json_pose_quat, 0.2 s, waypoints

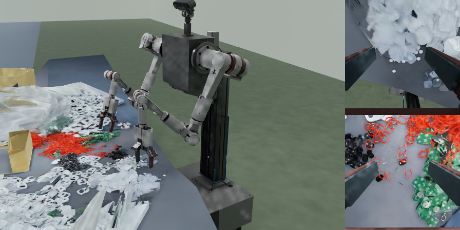R 500 -165 93, 32 12 -94, 36 -93 0, 78. L 502 317 93, -1 0 -100, 28 -96 0, 78. Base. Camera 1170 1623 872, -50 -80 -34, -85 53 0
{"right": {"position": [0.500, -0.165, 0.093], "rotation": [0.029, -0.969, -0.179, -0.169], "gripper": 0.078}, "left": {"position": [0.502, 0.317, 0.093], "rotation": [0.000, 0.990, 0.142, -0.004], "gripper": 0.078}, "base": [0.000, 0.000, 0.000]}

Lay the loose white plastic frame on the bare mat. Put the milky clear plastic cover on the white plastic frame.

{"right": {"rotation": [0.029, -0.969, -0.175, -0.173]}, "left": {"position": [0.502, 0.317, 0.092], "rotation": [-0.003, 0.990, 0.143, -0.007]}, "base": [0.008, -0.004, 0.005]}
